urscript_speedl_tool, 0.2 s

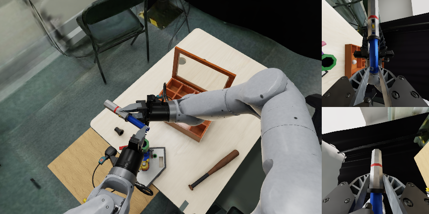R -127 658 329, -97 -17 -16, -14 97 -22, 26. L -47 654 265, 32 26 91, 14 -96 22, 20. Camera 902, 0 88 47, 100 0 0

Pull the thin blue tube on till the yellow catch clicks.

speedl(in_tool([0.000, 0.000, 0.000, 0.00, 0.00, 0.00]), a=5) # right
rq_move(255) # right
speedl(in_tool([-0.024, -0.002, -0.004, 0.00, 0.00, 0.00]), a=5) # left
rq_move(210) # left
